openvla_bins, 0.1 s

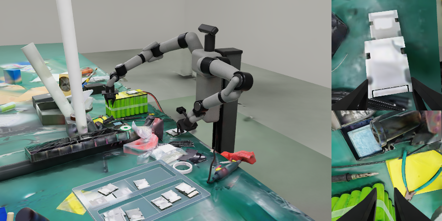R -352 -32 2124, -3 94 35, -98 4 -19, 22. L 97 119 1916, -31 57 76, 85 -20 49, 54. Camera 828, 0 -94 -34

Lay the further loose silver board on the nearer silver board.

128 128 128 128 128 128 66 121 127 138 125 126 127 117
